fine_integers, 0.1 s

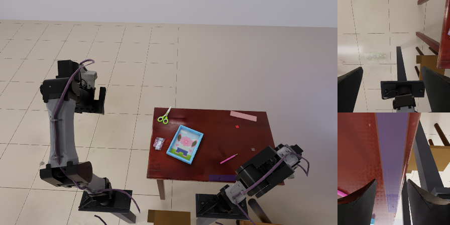R 129 -422 29, -1 1 -100, -100 -6 1, 45. L 271 301 320, 48 1 -88, -2 -100 -2, 87. Camera -169 -35 974, 56 3 -83, 5 -100 -1
12935,-42172,2946,22820,-21564,-195,4524,27106,30144,32002,-30298,366,-7712,8700

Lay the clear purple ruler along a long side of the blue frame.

13104,-42001,2023,22739,-21673,-290,4564,27113,30141,32010,-30297,368,-7721,8700
